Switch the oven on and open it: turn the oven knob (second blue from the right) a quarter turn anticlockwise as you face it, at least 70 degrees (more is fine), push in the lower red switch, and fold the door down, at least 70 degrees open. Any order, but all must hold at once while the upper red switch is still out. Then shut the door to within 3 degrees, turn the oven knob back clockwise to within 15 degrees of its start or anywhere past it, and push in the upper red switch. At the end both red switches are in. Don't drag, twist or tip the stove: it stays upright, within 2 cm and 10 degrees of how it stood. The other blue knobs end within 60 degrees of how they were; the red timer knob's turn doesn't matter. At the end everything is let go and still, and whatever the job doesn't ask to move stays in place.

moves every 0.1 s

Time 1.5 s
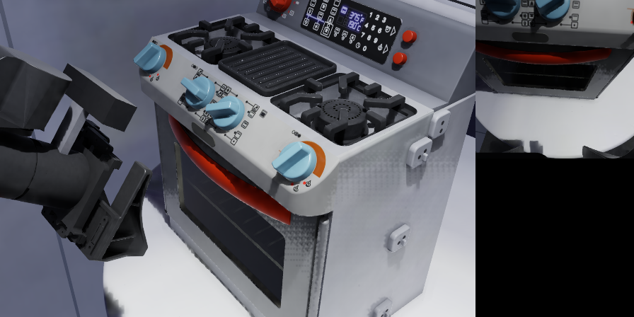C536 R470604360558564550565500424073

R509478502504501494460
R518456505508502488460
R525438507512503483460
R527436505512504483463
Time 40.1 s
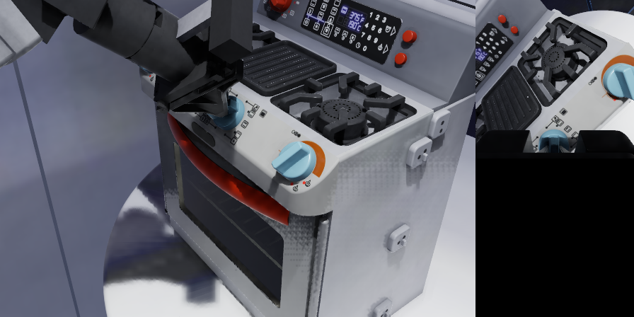C536 R497578384569563535494553415011

R499499500519522512500
R499499501514516508522
R499499501509509505522
R499499500504504502514
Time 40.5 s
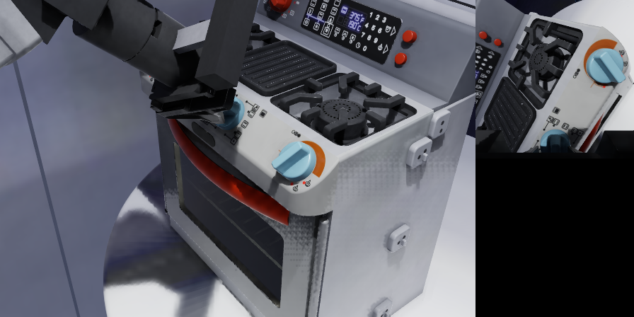C536 R497578385569565532477562425034

hold
hold
R498501499
R498501499
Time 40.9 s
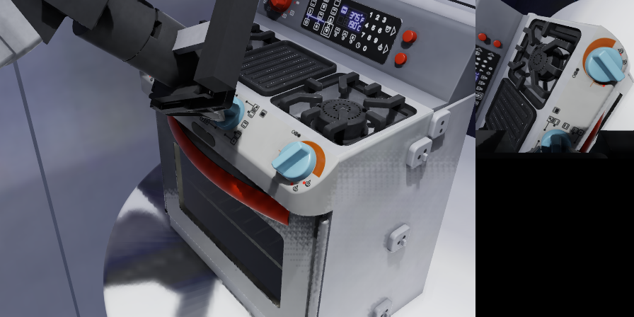C536 R497578385569565532476562426031

R498501499
R490491493500500500515
R482482487500500500515
R480473484498498493506
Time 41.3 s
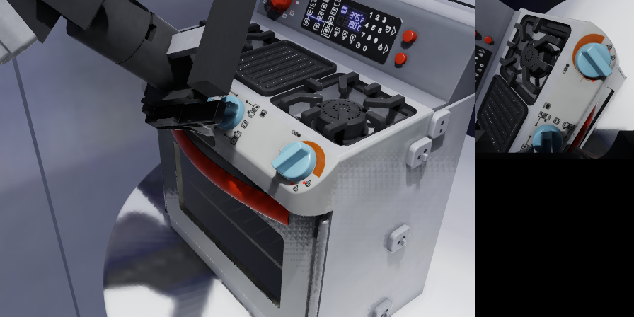C536 R495579383567568531474560424049

R484462485497495483500
R492461487493493478460
R498471489488492478460
R513482495485492478469
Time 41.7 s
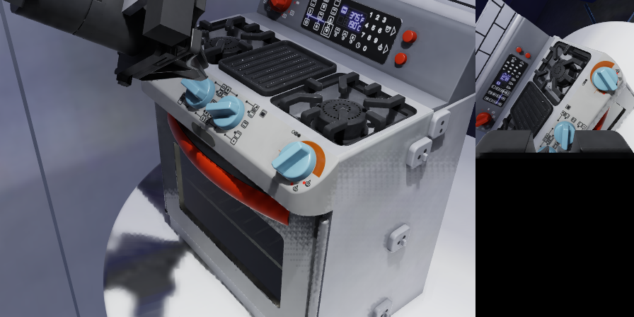C536 R493564379579550536494565424005

R521490499483492479491
R526494501481491480500
R527493502481492479500
R531498503482492479500
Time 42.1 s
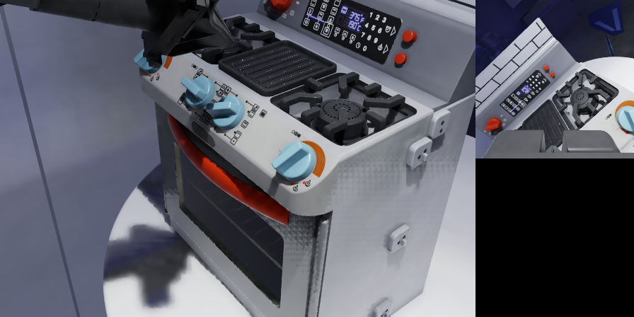C536 R500557383586531540517557419000

R533508504481493480500
R535512503480493481500
R535511503480493481500
R535510506481492480500
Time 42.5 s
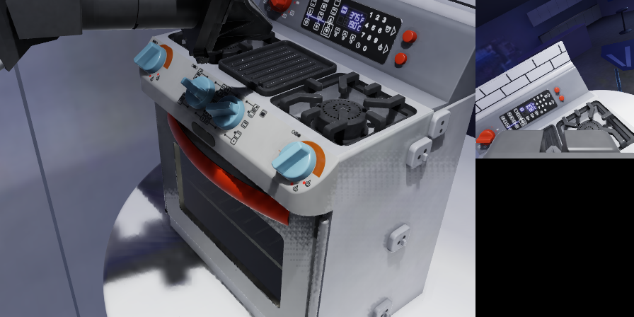C536 R511553385590512542534542416000

R536517509481491481500
R540525513479491483500
R543528516479491484500
R545529519481492486500
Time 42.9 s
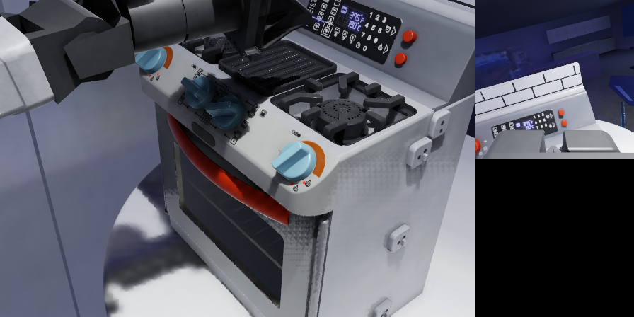C536 R520553388588497547547525415000

R545528520484493489500
R541522519487494491500
R535510516491495490500
R528499511494496490500
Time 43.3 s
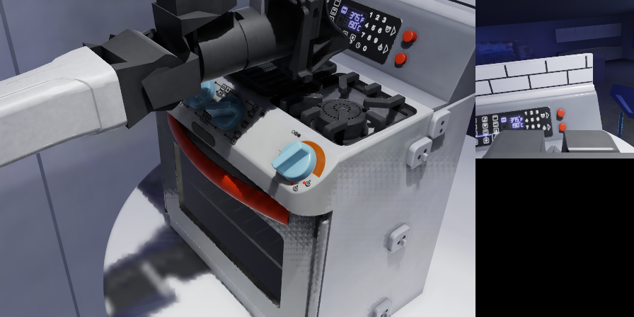C536 R533563395585497553553511416000

R523495508496497491500
R521497506496498493500
R519501506496498495500
R518505505496499496500
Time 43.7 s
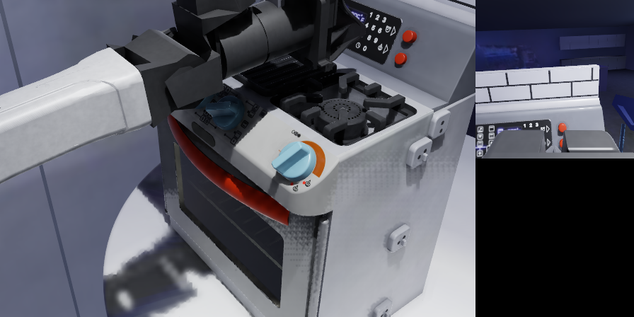C536 R537560398583491555556506417000

R517507504496499496500
R517508503496499497500
R517507503497499497500
R517506503497499497500
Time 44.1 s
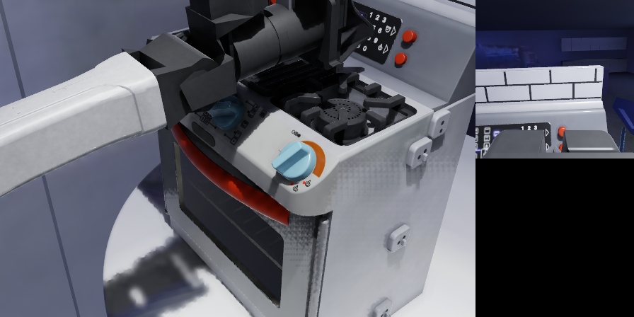C536 R541561400582490556557503418000

R513505502497500497500
R510506500497500498500
R509506499497500499500
R509506500
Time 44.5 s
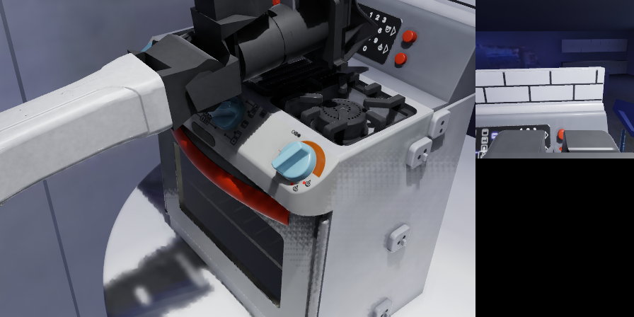C536 R541561400582489557557502418000

R509505500
R509507500
R507508499
R505507499
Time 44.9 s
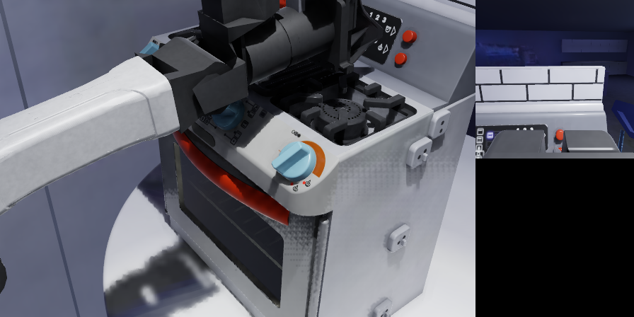C536 R543562400582489557557501418000

R502502499
R500498500
R499497500
R499498500
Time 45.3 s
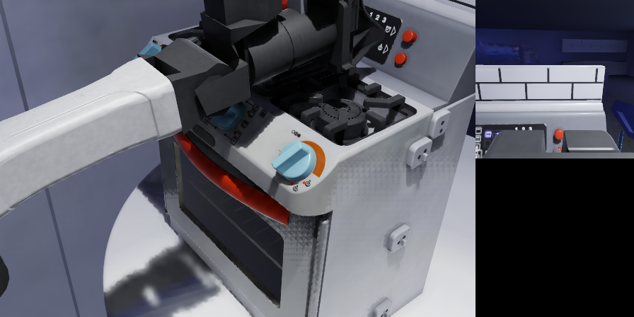C536 R544562400581489557557500418000

hold
hold
R505501500
R510503500
R514504501501500499500
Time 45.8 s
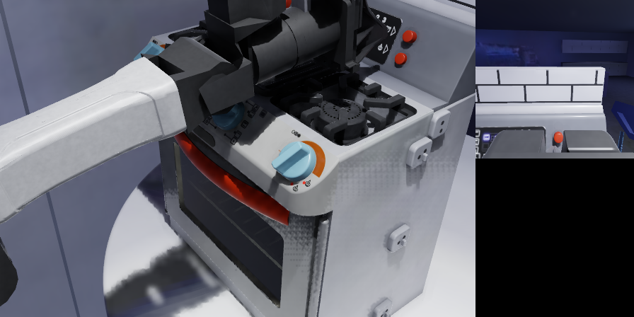C536 R545562400581489557557500418000

R515506502501500499500
R513506504501500499500
R510504504501500498500
R507502504
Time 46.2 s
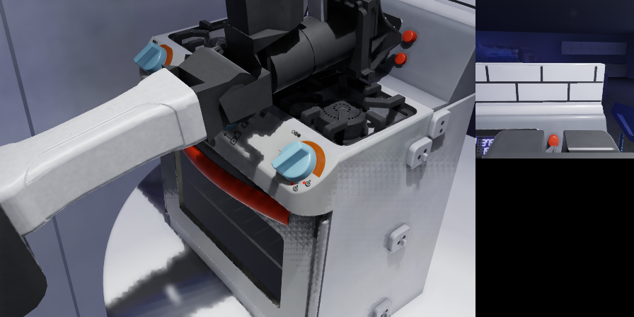C536 R550564401581487557557500418000

R506501503502500498500
R505498503
R505499503
R505499503502500498500
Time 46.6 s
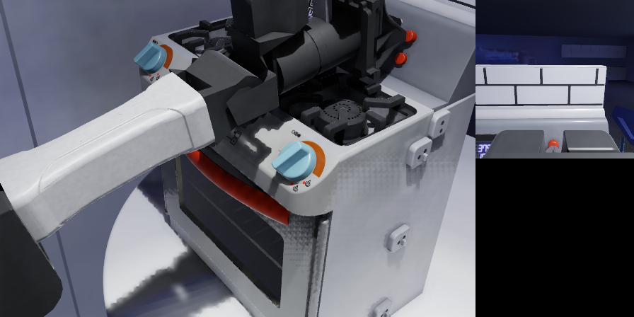C536 R551564402581485556557500418000

R505501502
R505502503502500498500
R504501503
R503499502
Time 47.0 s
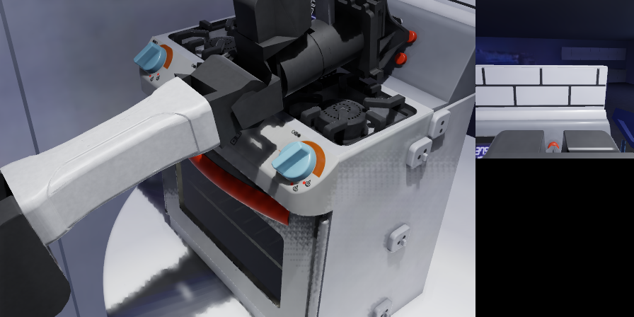C536 R552564403581483556557500418000

R502497501502500498500
R501498501
hold
R502506501
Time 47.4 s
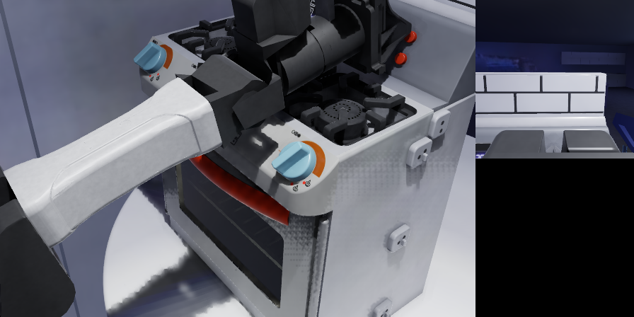C536 R552561403580479556557500418000

R502507501
R502506501
R502507501
R502506501
R501506501
R501505501
R501505500
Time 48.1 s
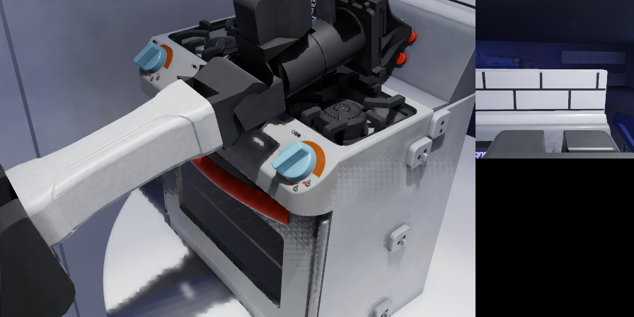C536 R553563404580480556557500418000

hold
hold
hold
hold
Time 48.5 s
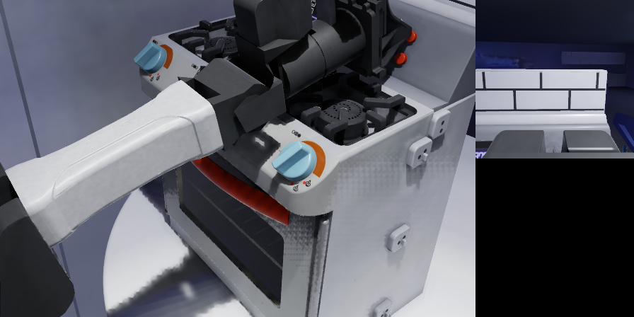C536 R553563404580480556557500418000

R498496499500500500500
R496490498501500498500
R494483496
R492478495502500497500
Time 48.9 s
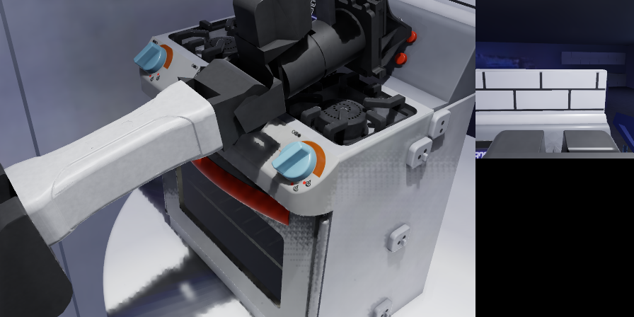C536 R553563404580480556557500418000

R489471493502500496500
R486465491503500495500
R482460489503500494500
R479453487504500493500
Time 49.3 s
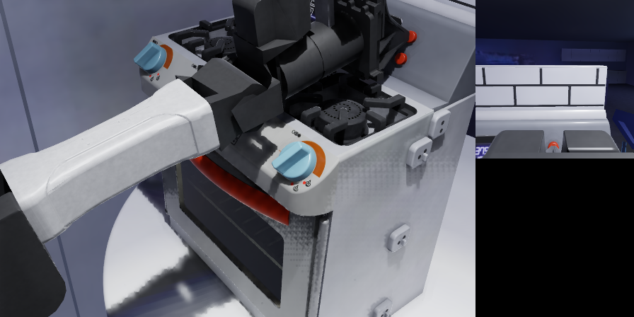C536 R552564403581482556557500418000

R474447484505500492500
R471443481505500492500
R466445478503500494500
R464448476503500495500
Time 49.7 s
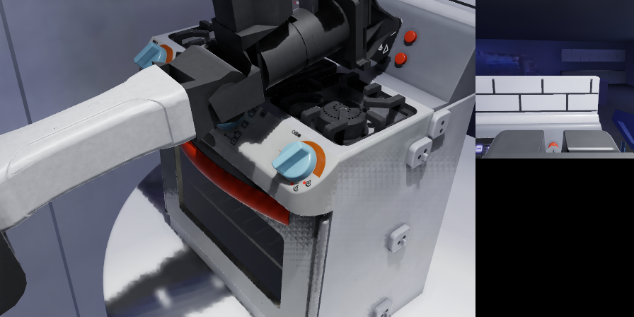C536 R546558399581482556557500418000

R459458474499500500500
R455466473497499504500
R456470475496499505500
R456471476496499505500
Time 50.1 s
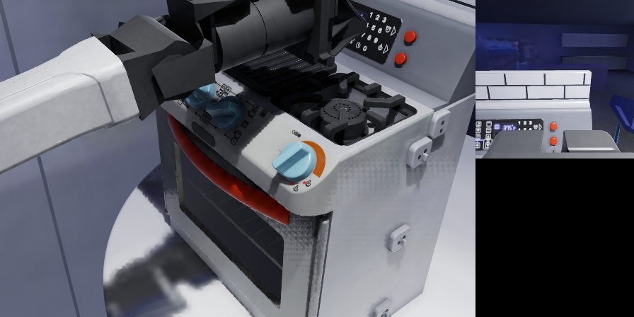C536 R536557392582494557557500418000

R456474476495499506500
R459476478496499506500
R459476478496499505540
R457477478495499506540
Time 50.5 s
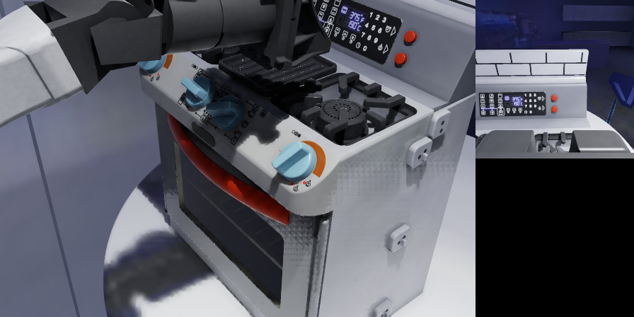C536 R523560383581517557557501418019

R459475480496498504540
R459470481497498503540
R456467480497498502527
R458464482498498501515
